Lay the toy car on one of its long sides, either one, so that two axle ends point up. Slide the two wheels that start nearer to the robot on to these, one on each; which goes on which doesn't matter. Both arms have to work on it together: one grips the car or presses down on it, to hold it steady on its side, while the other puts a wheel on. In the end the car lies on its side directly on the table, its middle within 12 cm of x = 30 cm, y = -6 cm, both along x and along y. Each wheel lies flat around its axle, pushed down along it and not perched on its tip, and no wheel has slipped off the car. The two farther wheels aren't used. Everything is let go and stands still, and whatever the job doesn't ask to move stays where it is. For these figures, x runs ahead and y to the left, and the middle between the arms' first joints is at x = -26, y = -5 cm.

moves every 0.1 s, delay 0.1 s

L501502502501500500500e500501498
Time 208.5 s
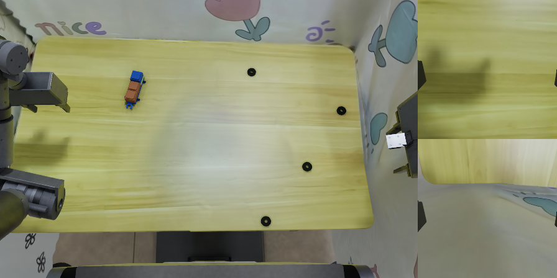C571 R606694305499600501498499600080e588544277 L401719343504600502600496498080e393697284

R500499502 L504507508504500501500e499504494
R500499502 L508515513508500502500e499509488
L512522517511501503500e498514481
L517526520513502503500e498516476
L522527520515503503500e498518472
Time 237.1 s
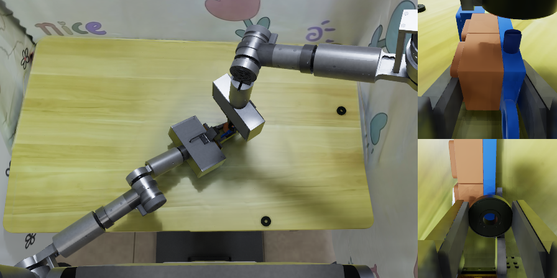C571 R520735337500600500556500417025e591625320 L520745339578534553556500417026e403717242

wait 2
R500501500
R500503500
R500503500
R500503500
R500502501
R500502501
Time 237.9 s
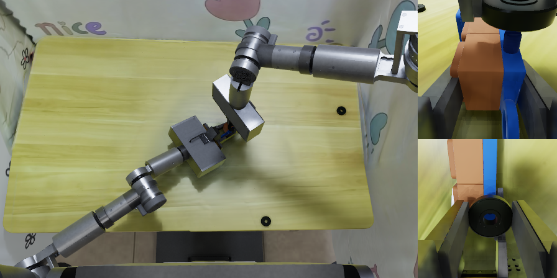C571 R520736337500600500556500417025e590626320 L520745339578534553556500417026e403717242

R499503500e502510500
R499503500e503511500
R498503498
hold
hold
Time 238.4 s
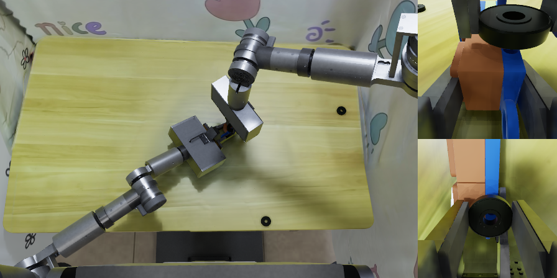C571 R520737337500600500556500417025e591629320 L520745339578534553556500417026e403717242

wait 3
R501501501
R502502501
R502502501
R502502501
hold
hold
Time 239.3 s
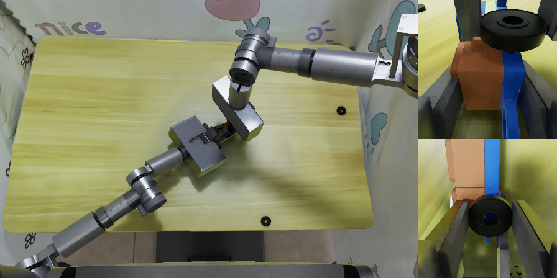C571 R520738337500600500556500417025e591629320 L520745339578534553556500417026e403717242

hold
hold
R499501499
hold
R500501499
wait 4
R500501500
R500502500
R500503499
R500503500
R500503500
R500502500
Re502507499
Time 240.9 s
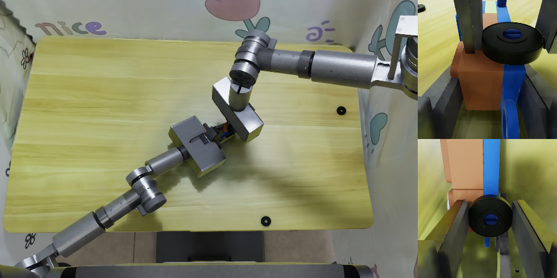C571 R520740337499600500556500417025e591631319 L520745339578534553556500417026e403717242

Re502506500
hold
hold
hold
hold
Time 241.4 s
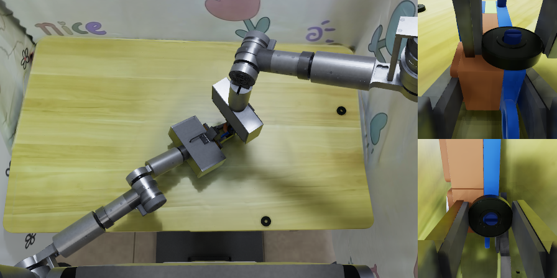C571 R520740337500600500556500417025e591632319 L520745339578534553556500417026e403717242

hold
hold
hold
R500501500500500500518
R500501500500499500518
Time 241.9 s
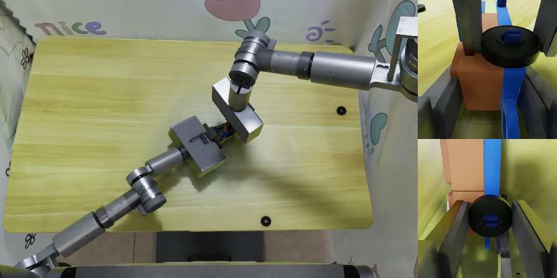C571 R520740337500600500556500417030e591632319 L520745339578534553556500417026e403717242

R500500500500500500508
hold
hold
hold
R500494500
R500488500
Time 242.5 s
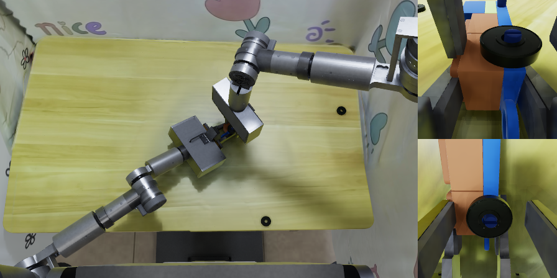C571 R520740337500600500556500417042e592631319 L520745339578534553556500417026e403717242

R500485501
R500485501
R499485501
R500488501
R500488501
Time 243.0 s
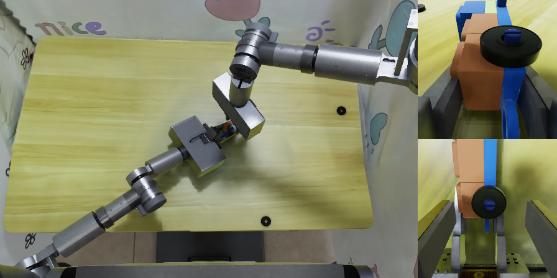C571 R521733337500600500556500417042e593627320 L520745339578534553556500417026e403717242

R500487500e504498500
R500485500e504497500
R499485500
R500485501
R500489501
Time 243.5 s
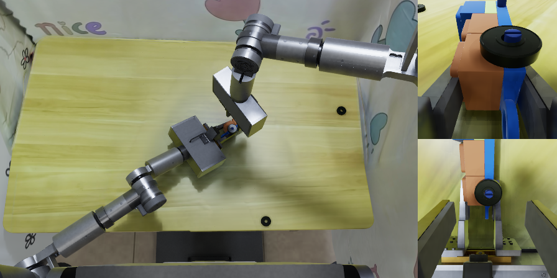C571 R521726337500600500556500417042e594625320 L520745339578534553556500417026e403717242

R500495501
hold
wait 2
R501503495500499499500e500501500
R504511484501496498500e501504500
R509521468501493497500e502508500
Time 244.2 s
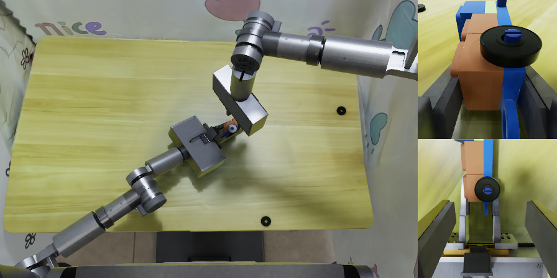C571 R521725336501600501557500418042e594624320 L520745339578534553556500417026e403717242

R514529452501491496500e504512500
R519533440502488496500e504515500
R522532430501486498500e505516500
R524528424499486500500e505516499
R525524422498486501500e505517499
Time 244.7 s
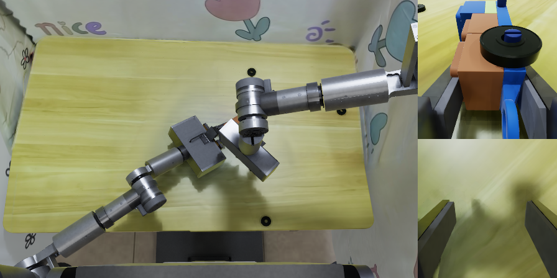C571 R529739308505600505571500430042e596630320 L520745339578534553556500417026e403717242

R525517426497486502500e503516499
R523511434496488503500e503513499
R519505448496492503500e503510499
R512502468497495501500e501507499
R505501487e500503500
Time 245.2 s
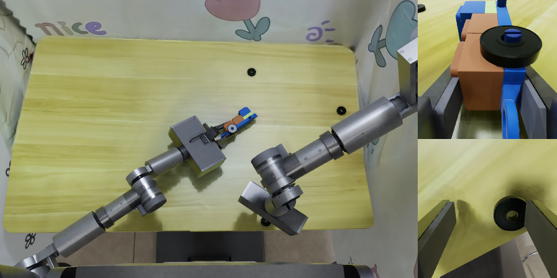C571 R540746276500600500583500444042e598636319 L520745339578534553556500417026e403717242

R501501497
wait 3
R500501500
R500503499
R501503499e507514498
R501503499e510516497
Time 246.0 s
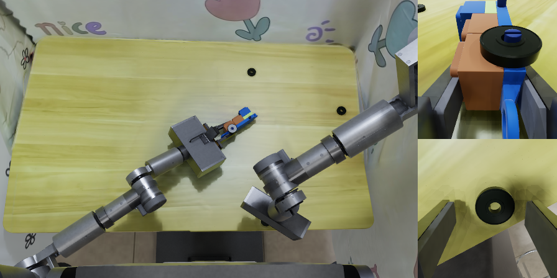C571 R541747274501600500584500446042e599638319 L520745339578534553556500417026e403717242

R500503498
R500503499
R500503499
R500503499e507513497
R500502500e509515497
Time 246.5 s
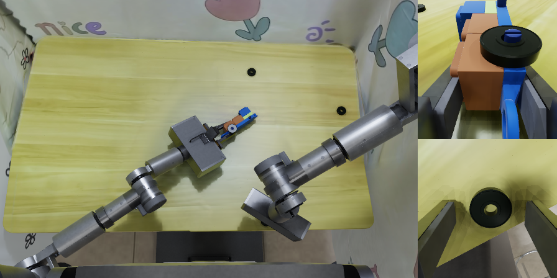C571 R541748274500600500584500446042e600642318 L520745339578534553556500417026e403717242

R500503498
R501503499
R501502499
R501502500
R500503500e506511497
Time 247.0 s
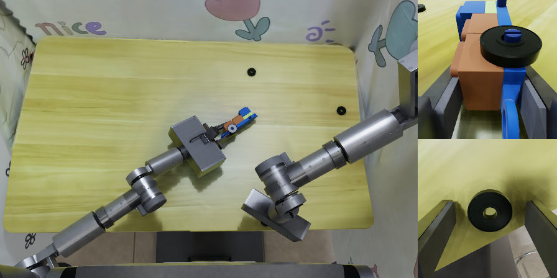C571 R541749273500600500584500446042e603646317 L520745339578534553556500417026e403717242

R500502500e507512496
R500501498
hold
hold
hold
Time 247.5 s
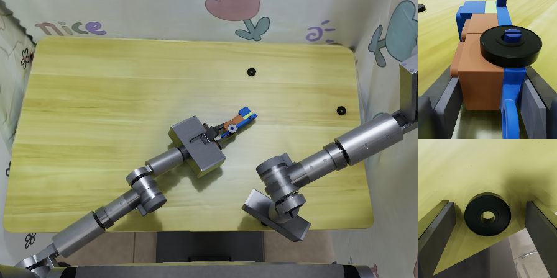C571 R542750273500600500584500445042e604649316 L520745339578534553556500417026e403717242

R500500500500500500469
R500500500500500500469
R500500500500500500487
R500500500500500500488
R500500500500500500488
R500500500500500500488
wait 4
R499498501e498494502
R498490504500499501490e493476506
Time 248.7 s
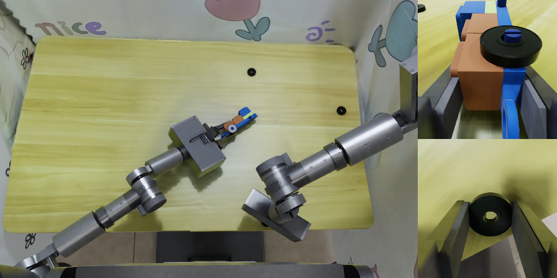C571 R542750273500600499584500445024e604647317 L520745339578534553556500417026e403717242

R497481509499498501490e487453511
R498473515e481434510
R499469519501501499490e476423506
R500468522503503499490e475421499
R500470523504504499490e478426493
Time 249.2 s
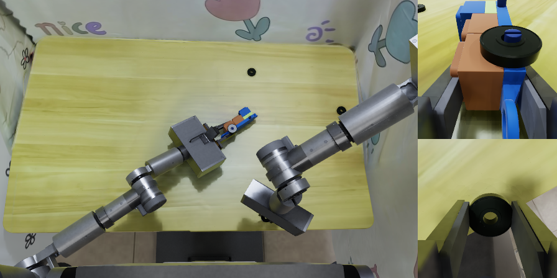C571 R540738276499600496583499445024e597622320 L520745339578534553556500417026e403717242

R501476521503504499490e482440490
R501484515503502499490e489462491
R501493509e495484496
R500499502
hold
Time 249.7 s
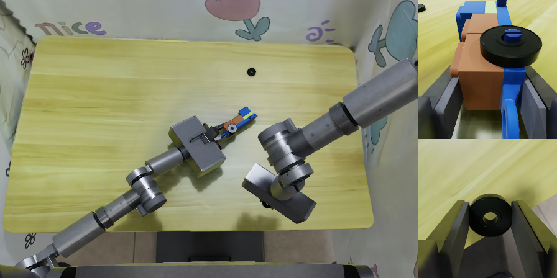C571 R540730283500600500581500441024e590601317 L520745339578534553556500417026e403717242

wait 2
R498500505500501500490e503501501
R493502517501503500490e504504501
R487505532501505500490e503507502
R483507546501508500490e505511503
R482508557502510499490e505515504
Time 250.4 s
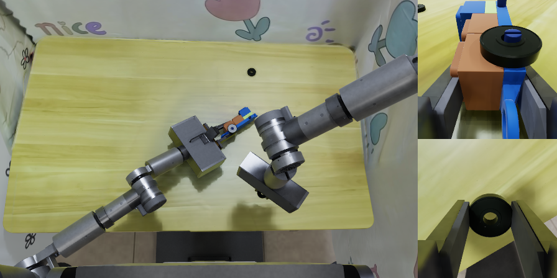C571 R536731292500600501578500438024e591603318 L520745339578534553556500417026e403717242

R484508564501511499490e506517504
R488507567500511500490e507517504
R494505568500512501490e508517503
R499504565499512501490e507517503
R503504558499510501490e506516502
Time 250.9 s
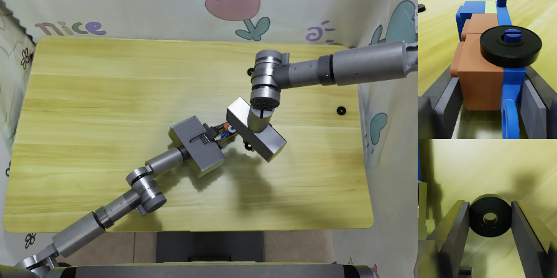C571 R531734329502600501564500423024e594611319 L520745339578534553556500417026e403717242

R506503548499509501490e505514502
R506502536499507501490e504511501
R504501522500504501490e503506501
R502501508e502502500
hold
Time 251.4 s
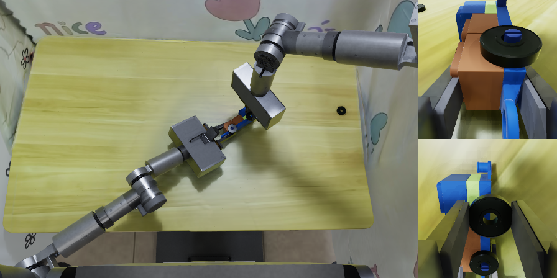C571 R533735344500600500556500417024e596616320 L520745339578534553556500417026e403717242

hold
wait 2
R500501501
R499502501
R499502500
R500502500
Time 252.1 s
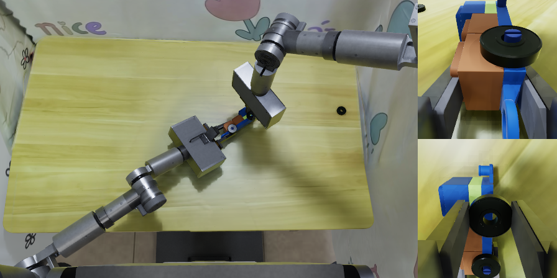C571 R533736345500600500556500417024e596617320 L520745339578534553556500417026e403717242

R500502501
R500503501
R499503501e503508500
R499502501e503508500
R498503500
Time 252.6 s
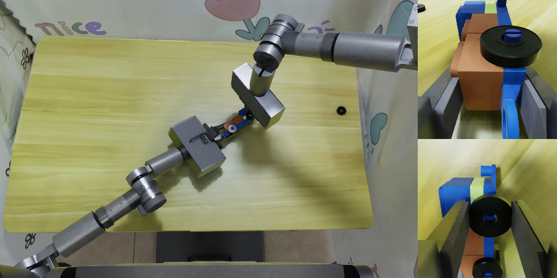C571 R533737345500600500557500418024e596618320 L520745339578534553556500417026e403717242

R500503501
hold
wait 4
R500501500
R500502500
R499503499
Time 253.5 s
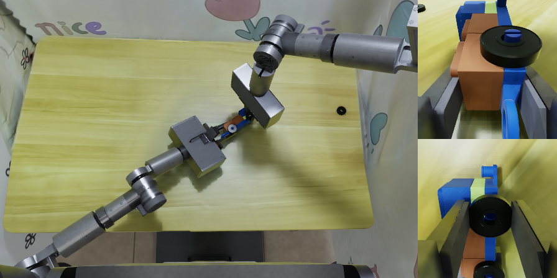C571 R533738345500600500556500417024e596620320 L520745339578534553556500417026e403717242

R499503499
R500502500
R500502500
hold
hold
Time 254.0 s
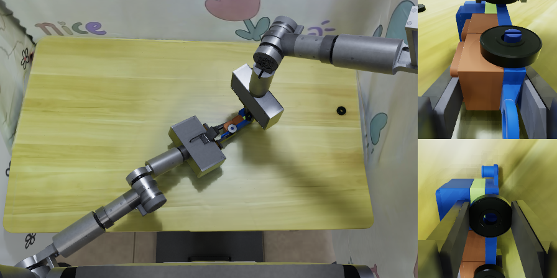C571 R533739345500600500556500417024e596621320 L520745339578534553556500417026e403717242

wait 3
R500502500
R500503500
R500503500
R501502500
R501502500
hold
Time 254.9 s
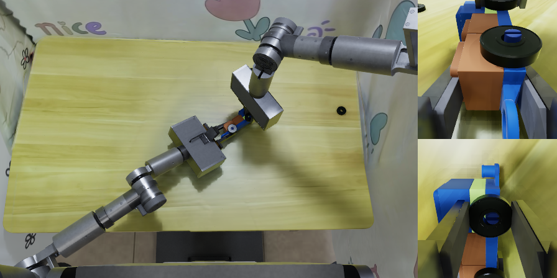C571 R533740345500600500556500417024e596622320 L520745339578534553556500417026e403717242

hold
hold
hold
R500500500500500500519
R499500500500500500519
R500500500500500500509
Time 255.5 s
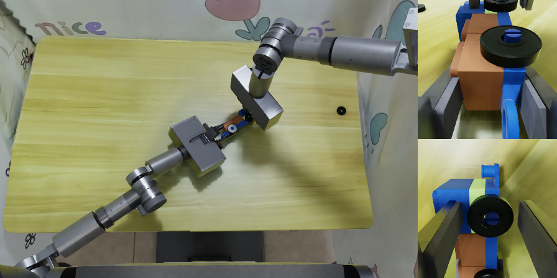C571 R533740345500600500556500417038e596622320 L520745339578534553556500417026e403717242

hold
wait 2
R500494500
R500488500
R500485501
R500485500
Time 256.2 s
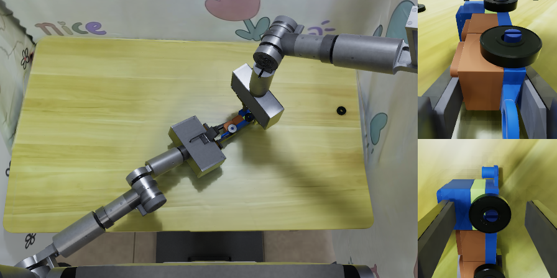C571 R533738345500600500556500417042e596620320 L520745339578534553556500417026e403717242

R500485500
R500485501
R500485501
R500487501
R500493500
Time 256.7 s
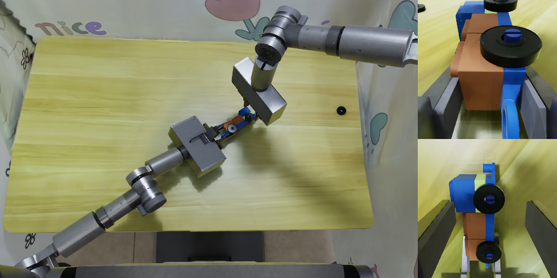C571 R533730346500600500556500417042e597615320 L520745339578534553556500417026e403717242

R500498500e503504500
Re503505500
hold
hold
hold
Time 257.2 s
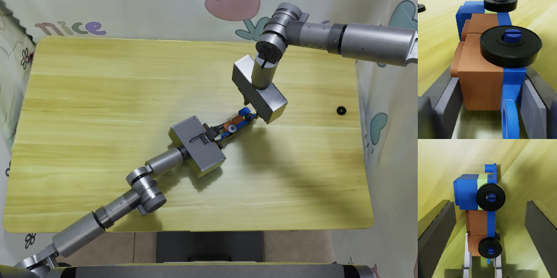C571 R533729346500600500556500417042e598615320 L520745339578534553556500417026e403717242

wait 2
L500498500500500500540
L500497501500500500540
L500498501500500500538
L500499500500500500515
hold
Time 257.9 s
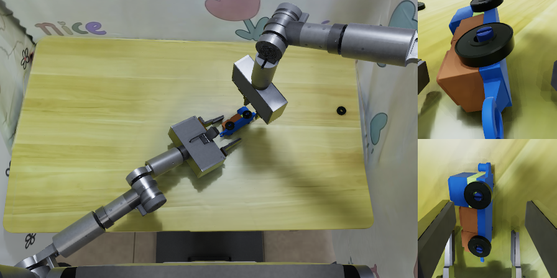C571 R533729346500600500556500417042e598615320 L520746339578535553556500417078e403717241

hold
hold
L493496496e494500495
L478487486e479501486
L468481477e467500479
L472485480e471499482
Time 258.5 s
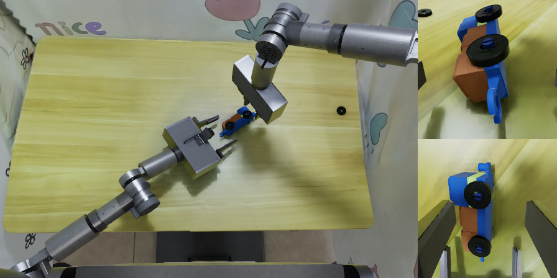C571 R533729346500600500556500417042e598615320 L514741336578534553556500417080e399718239

L486495490e486499491
L496500497
hold
hold
hold
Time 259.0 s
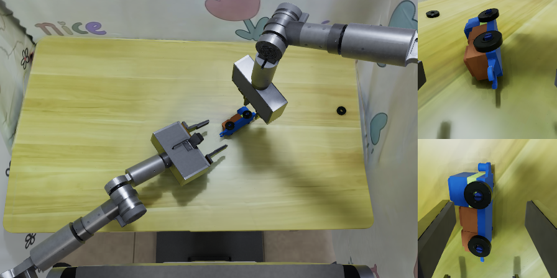C571 R533729346500600500556500417042e598615320 L509738332578534553556500417080e392717235

hold
hold
hold
hold
hold
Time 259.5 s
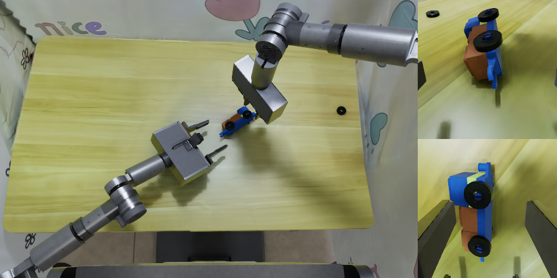C571 R533729346500600500556500417042e598615320 L509738332578534553556500417080e392717235

hold
hold
hold
hold
hold
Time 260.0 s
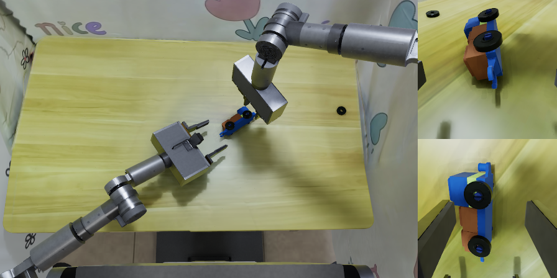C571 R533729346500600500556500417042e598615320 L509738332578534553556500417080e392717235

done
